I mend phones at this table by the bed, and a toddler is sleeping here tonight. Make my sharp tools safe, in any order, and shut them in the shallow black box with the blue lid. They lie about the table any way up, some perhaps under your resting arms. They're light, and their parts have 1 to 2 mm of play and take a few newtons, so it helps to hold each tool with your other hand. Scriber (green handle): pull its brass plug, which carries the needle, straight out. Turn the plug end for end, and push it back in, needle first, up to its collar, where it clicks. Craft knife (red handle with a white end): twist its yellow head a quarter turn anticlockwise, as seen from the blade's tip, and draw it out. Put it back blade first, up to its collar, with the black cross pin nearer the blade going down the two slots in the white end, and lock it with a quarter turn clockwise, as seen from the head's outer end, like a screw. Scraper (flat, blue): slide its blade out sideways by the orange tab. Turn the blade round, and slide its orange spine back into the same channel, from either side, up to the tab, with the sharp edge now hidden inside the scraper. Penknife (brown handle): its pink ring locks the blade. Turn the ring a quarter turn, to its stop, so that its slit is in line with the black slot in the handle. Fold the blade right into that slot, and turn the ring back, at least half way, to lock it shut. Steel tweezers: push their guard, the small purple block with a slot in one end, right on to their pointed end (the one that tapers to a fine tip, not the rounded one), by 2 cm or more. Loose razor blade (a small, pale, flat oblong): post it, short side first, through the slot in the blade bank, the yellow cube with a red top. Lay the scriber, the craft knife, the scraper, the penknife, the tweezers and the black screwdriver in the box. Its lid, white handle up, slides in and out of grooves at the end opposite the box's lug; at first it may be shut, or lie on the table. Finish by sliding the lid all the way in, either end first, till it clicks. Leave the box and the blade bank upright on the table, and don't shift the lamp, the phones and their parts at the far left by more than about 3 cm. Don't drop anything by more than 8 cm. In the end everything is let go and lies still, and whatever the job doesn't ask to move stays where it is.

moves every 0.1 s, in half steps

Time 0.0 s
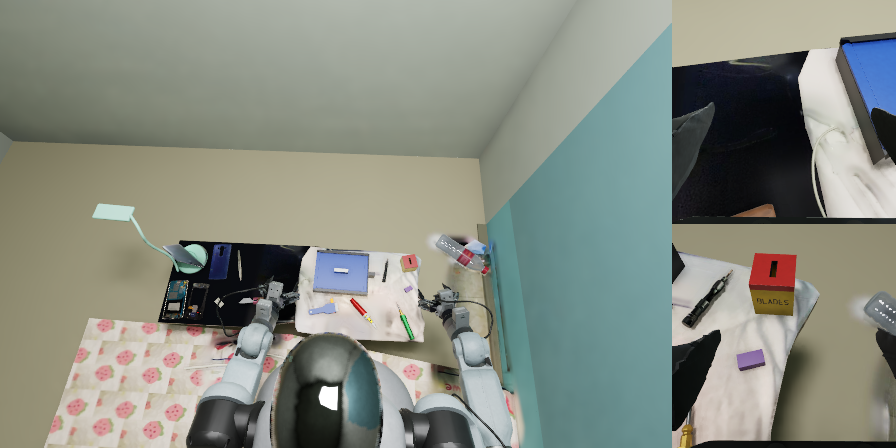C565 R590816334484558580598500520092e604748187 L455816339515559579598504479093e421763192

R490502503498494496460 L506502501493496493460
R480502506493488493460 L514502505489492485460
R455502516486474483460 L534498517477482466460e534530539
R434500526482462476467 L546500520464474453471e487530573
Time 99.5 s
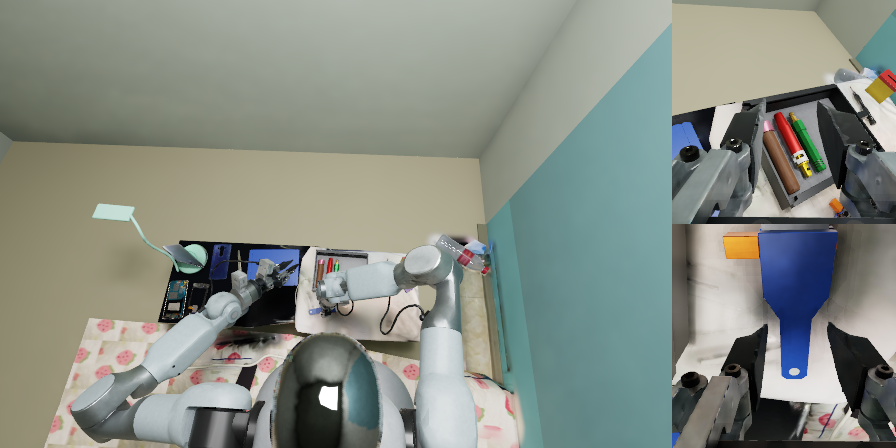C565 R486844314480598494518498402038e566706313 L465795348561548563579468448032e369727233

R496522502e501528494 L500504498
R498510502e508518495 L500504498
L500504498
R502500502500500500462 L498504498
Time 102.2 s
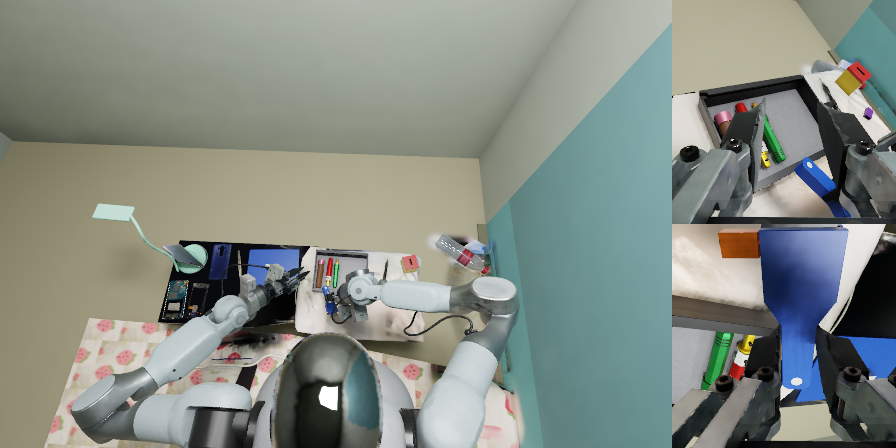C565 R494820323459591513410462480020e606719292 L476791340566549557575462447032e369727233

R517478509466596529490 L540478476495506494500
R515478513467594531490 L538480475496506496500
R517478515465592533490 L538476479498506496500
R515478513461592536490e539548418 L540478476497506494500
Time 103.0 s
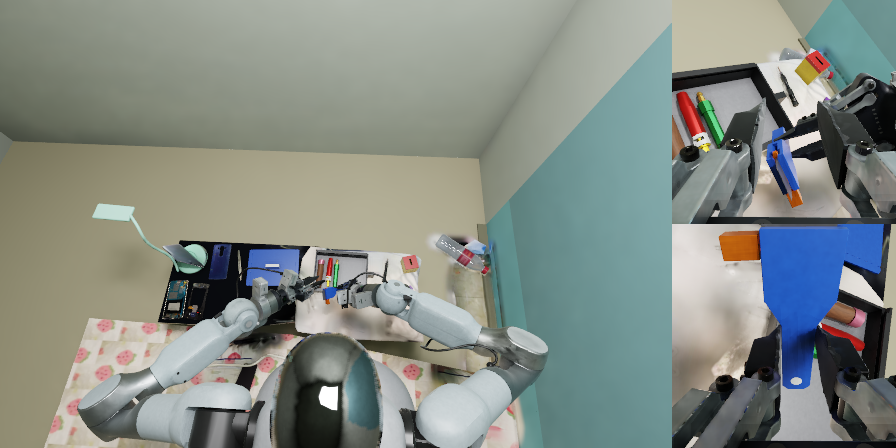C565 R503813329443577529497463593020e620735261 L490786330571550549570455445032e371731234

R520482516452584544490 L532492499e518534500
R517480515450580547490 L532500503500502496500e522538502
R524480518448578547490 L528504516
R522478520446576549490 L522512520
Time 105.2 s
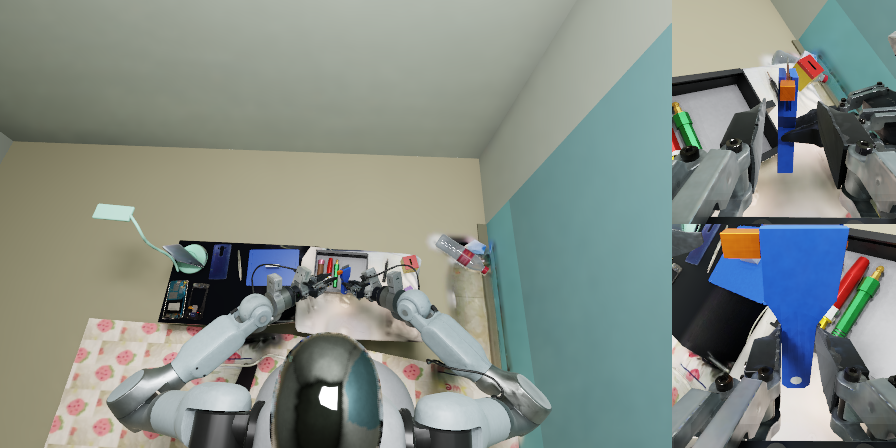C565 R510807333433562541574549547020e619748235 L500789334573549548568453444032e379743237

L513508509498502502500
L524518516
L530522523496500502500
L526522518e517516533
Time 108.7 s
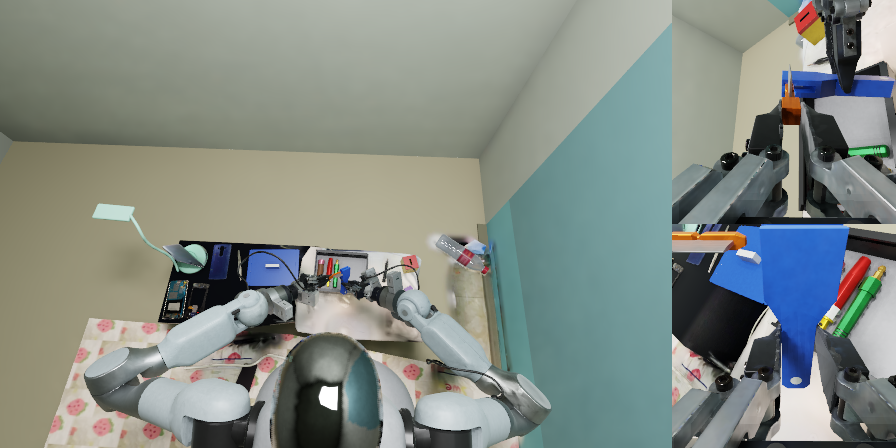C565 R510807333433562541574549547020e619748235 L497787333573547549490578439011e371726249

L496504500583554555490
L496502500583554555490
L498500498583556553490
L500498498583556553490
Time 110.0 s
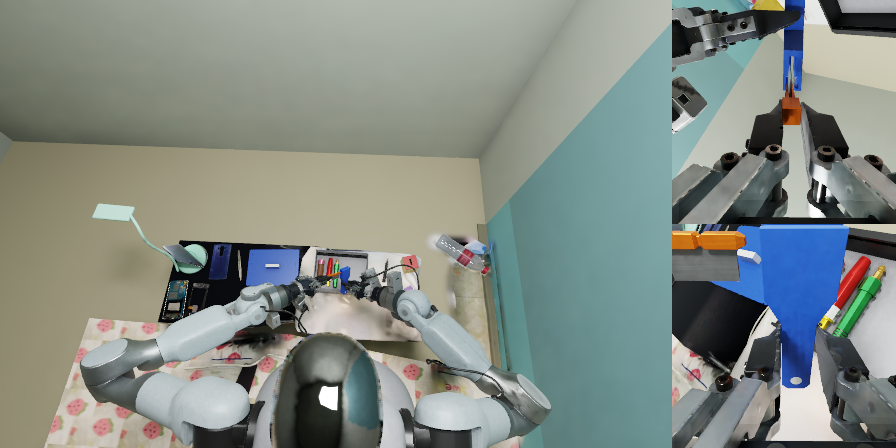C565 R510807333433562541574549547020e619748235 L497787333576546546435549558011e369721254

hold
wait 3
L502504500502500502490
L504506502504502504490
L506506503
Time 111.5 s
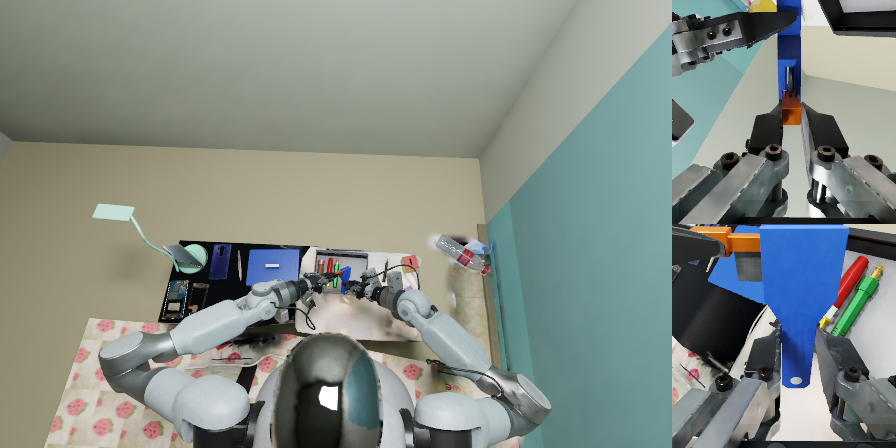C565 R510807333433562541574549546020e619748235 L503792338576547546435546560011e374728259

L519512512
L513508509
L509506505
L504502502
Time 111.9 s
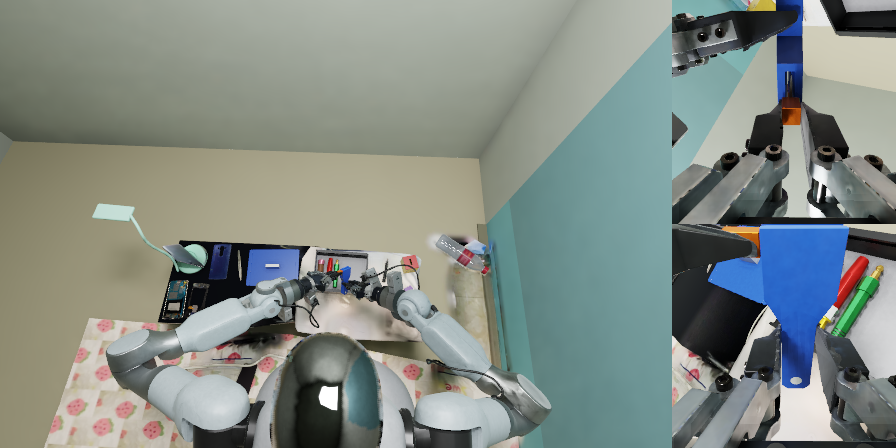C565 R510807333433562541574549546020e619748235 L506793339576547546435546560011e376731261

hold
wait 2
L502502500502500500518
L502502500502500500518
L500500500500498500515
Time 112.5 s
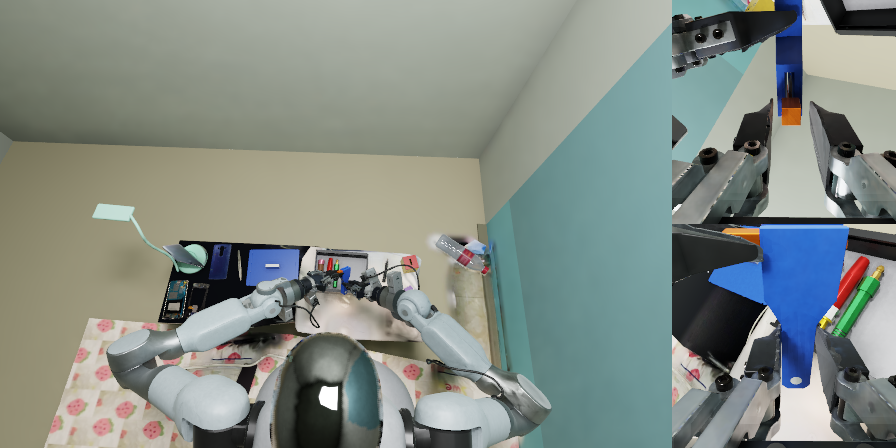C565 R510807333433562541574549547020e619748235 L506793339575547546435545560024e376731261

L500500500500498500506
L504498498
L504498496
L504498496
L504498496
L489490489
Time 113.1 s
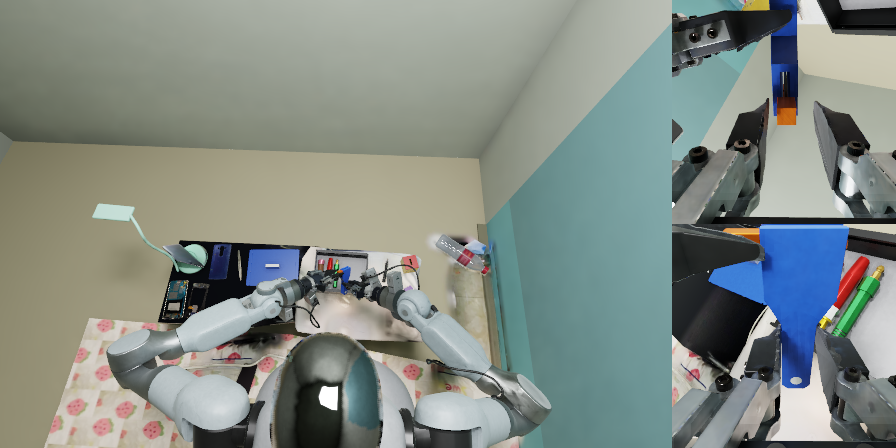C565 R510807333433562541574549547020e619747236 L505793339575547547434545560027e376730260

L476482480
R502504502505494493490e518474526 L450482480494500503494
R504506504511488487490e521466538 L434484480490498505494
R511516511523474470490 L418506499483494510500
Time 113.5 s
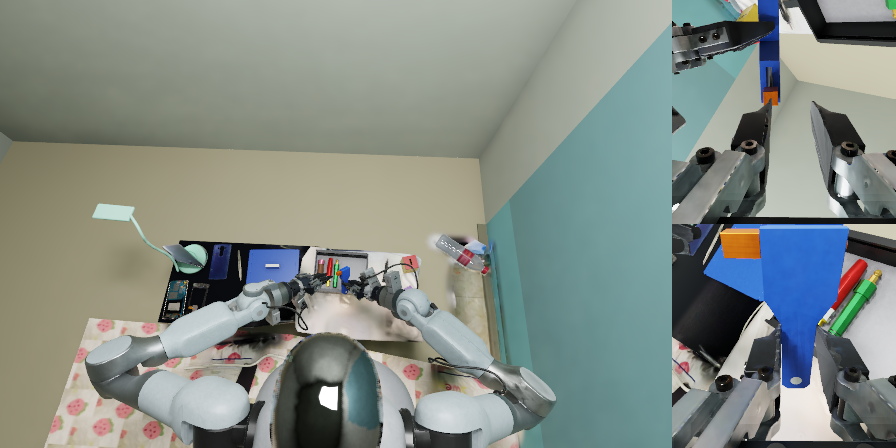C565 R510808334435564541574539555020e622743241 L494792335573552545432547556023e370722255

R510520517534462457490 L413526512475492514500
R512526521539450446490 L396538529474488518500
R512528525541440442490e505450596 L381544535472484521500
R512528527539434440490e498440609 L375548535470482523500
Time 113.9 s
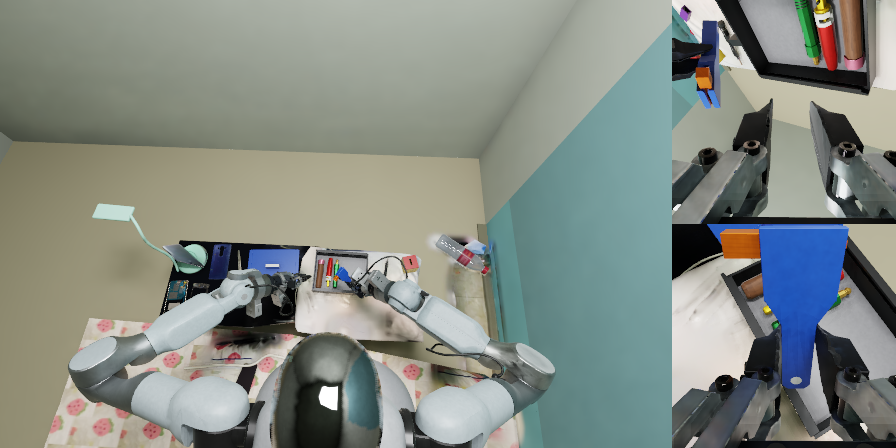C565 R513813338446574539557499582020e622738253 L476799338564567538424549542022e368716254

R516530527537432438490 L375548535470482523500
R517530529533430441490 L377546537472480525500
R514532527529426441490 L375546537474480524500
R517532531525424442490 L381546535474480524500
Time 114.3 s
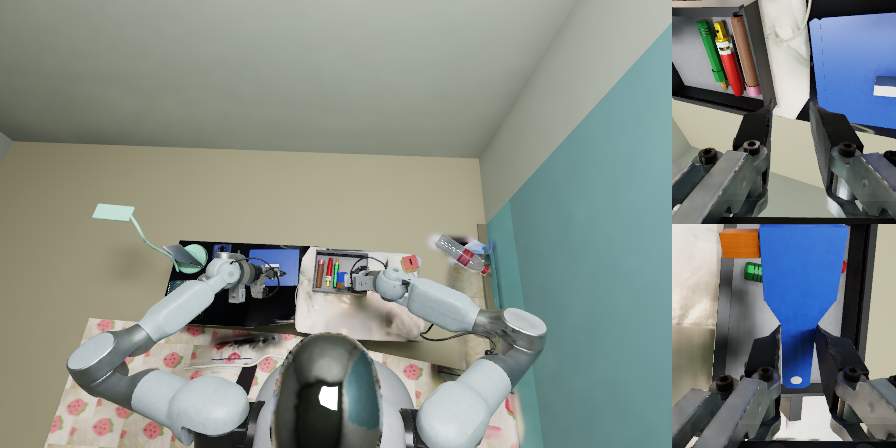C565 R516819344464587534491461592020e617725276 L449811344543586526410539519022e368714257

R517530531521422444490 L377548535474478524500
R519530530517420446490 L379546535476478524500
R521530532513420447490 L376548531476478526500
R521530534507418447490 L372548530477478530500
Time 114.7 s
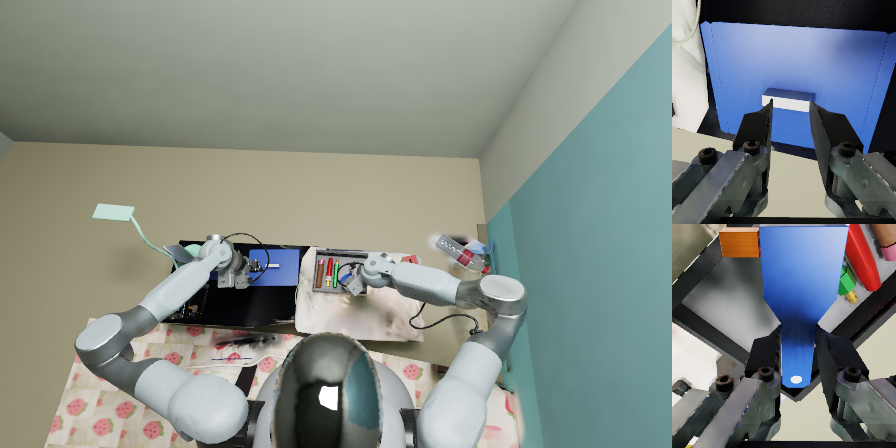C565 R518825349481595526428468561020e605713295 L425820349524596514403524499022e371711268

R519530534505416447490 L370548532477478530500
R519524534502426456490e428476551 L384542528482480528500
R517522529499436462490e437488538 L392536526486482525500
R514516523498458476490 L429526516489486517500e528484548
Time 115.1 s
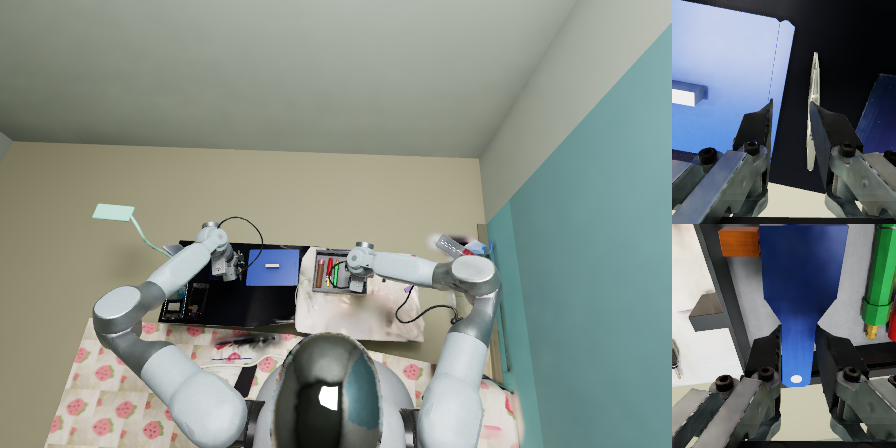C565 R520831353497598520401494515020e591708305 L405829353505600503401506484022e377705281

R508508517499476486490 L453514514495492512500
R507502511499490494490 L479504510499496506500
R501500508 L492500503
R498498504
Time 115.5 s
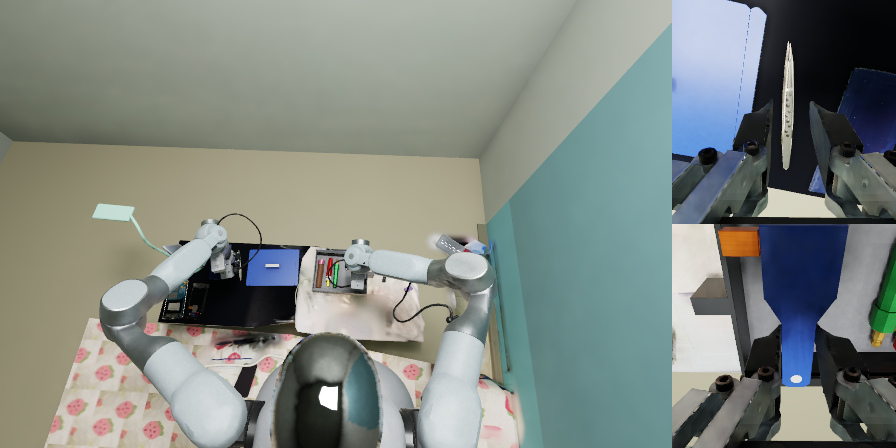C565 R521831355500598519400498508020e588707307 L401830355501600502402501481022e379704285

hold
hold
R498498504
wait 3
R498508502
R498516504
R500526502
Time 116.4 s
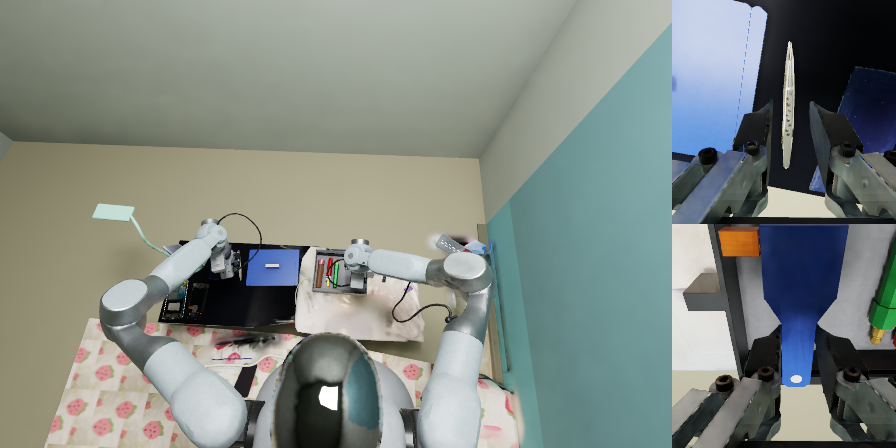C565 R520833356500598520400498508020e587708307 L401830355501600502402502481022e379704285

R502536498
R502548496
R502554498
R502544498
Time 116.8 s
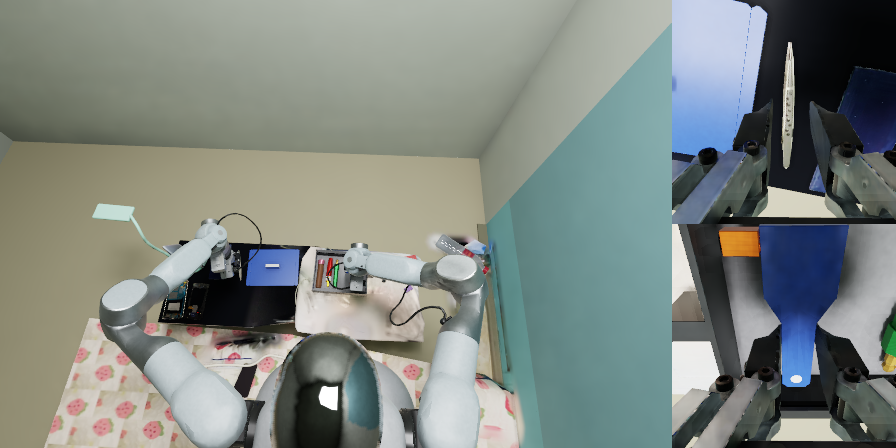C565 R520841355500598520400498508020e585713307 L401830355501600502402502481022e379704285

R502532500e495530492
R502516500502500498514e499522494
R500506496500502500508
R500500498500500500506
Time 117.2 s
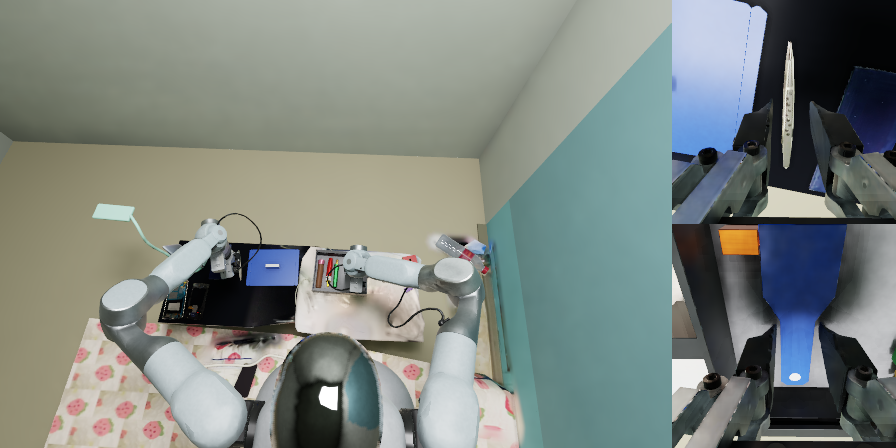C565 R520844356500598520400499508027e584716306 L401830355501600502402501481022e379704285

hold
hold
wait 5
R502486500
R502472500
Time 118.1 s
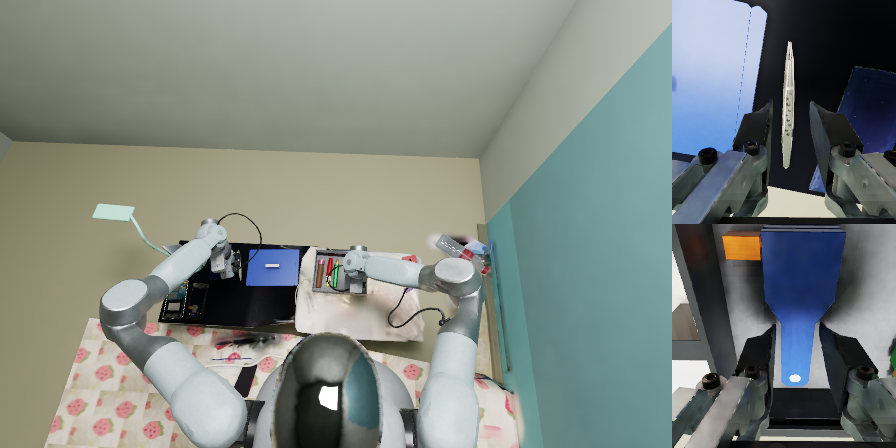C565 R521843355501598520400499507027e585715306 L401830355501600502402501481022e379704285

R504442502498504502505
R510422501499508506505
R536436497495518512500
R557460487487530517500
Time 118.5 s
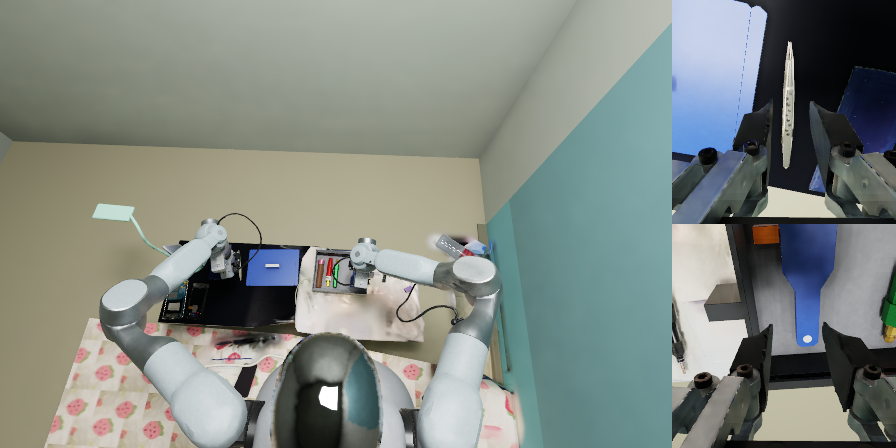C565 R526831354497599516402494517031e595709302 L401830355501600502402501481022e379704285

R590482478480544524500e599502439
R606488476476552528500e605508422
R624496473472558527500
R624498473470560523500
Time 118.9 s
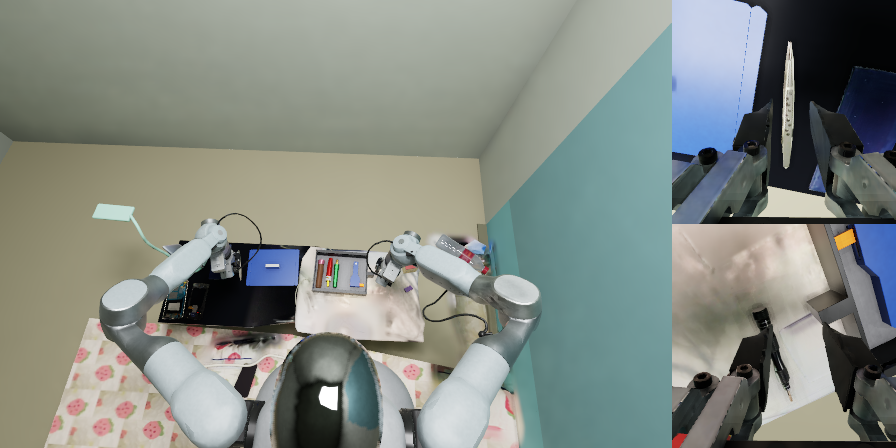C565 R548829347481598501418484554031e613709289 L401830355501600502402501481022e379704285

R624496477468560519500
R628496476463558517500
R617498482467550513500
R605500487471544509500e515520471
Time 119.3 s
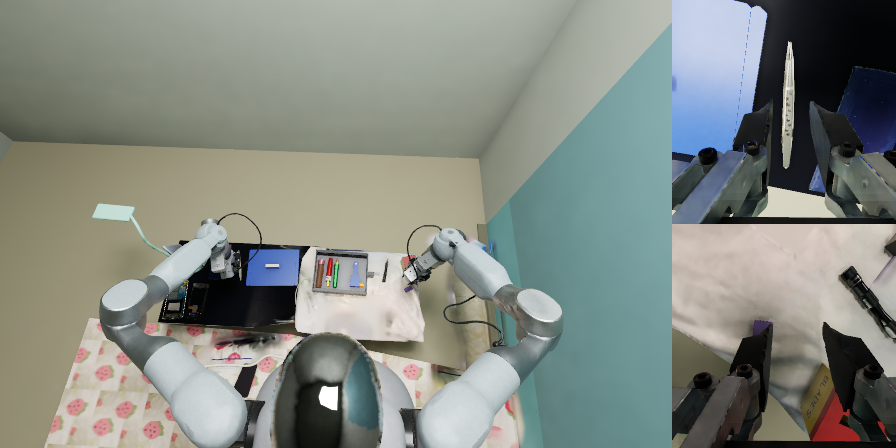C565 R571828341467593486446493584031e621709280 L401830355501600502402501481022e379704285

R568500492480530506500e506520481
R542502498488518503500
R518500500494508503500
R504500504
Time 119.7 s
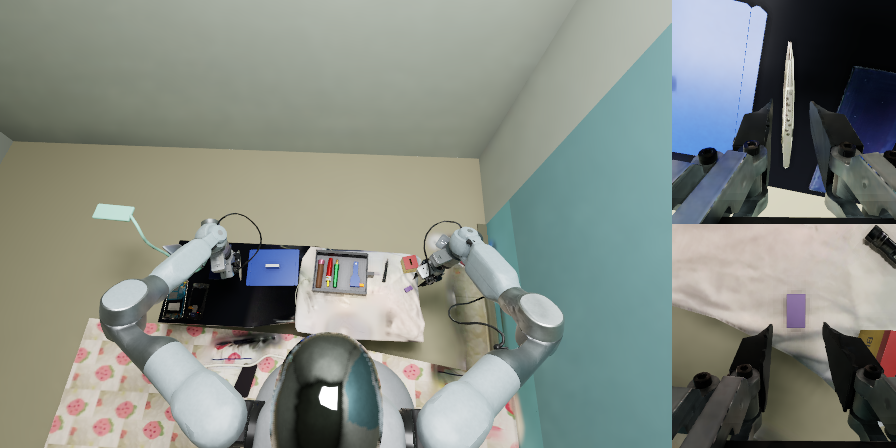C565 R580829340464592483456500590031e622711278 L401830355501600502402501481022e379704285

R496500502
R496500502
R494500501
R494500501
R496500502
R496500502
R496498502
R494498503
R494500503
R496500502
R496498502
R494512501
R492526501
R490554499
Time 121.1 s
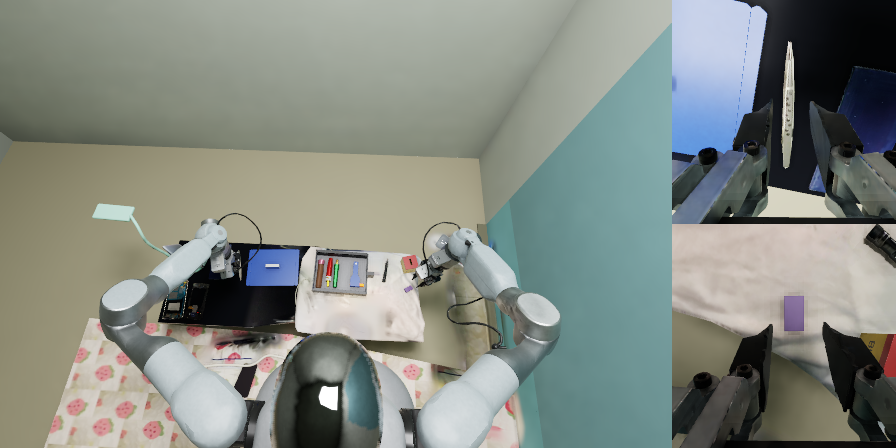C565 R579831340463591483456499590031e621713279 L401830355501600502402501481022e379704285

R490572497
R489570491
R487556491
R490536497
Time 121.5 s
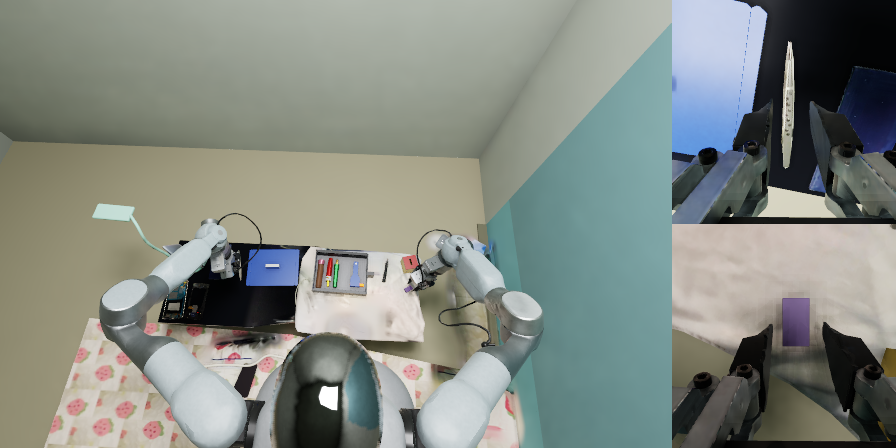C565 R576844339463591483456499590031e616720282 L401830355501600502402501481022e379704285

R492522497
R496510500
R498504500
R498502500500500500469
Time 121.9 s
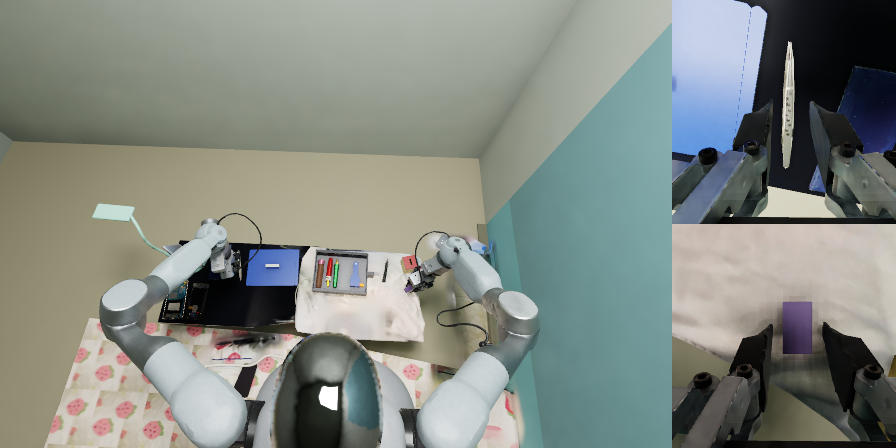C565 R576846339463591483456499590027e615721282 L401830355501600502402501481022e379704285

R498502500500500500469
R498502500500500500478
R498502500500500500484
R498500500500500500484
R498500500500500500484
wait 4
R498480502 L498514504
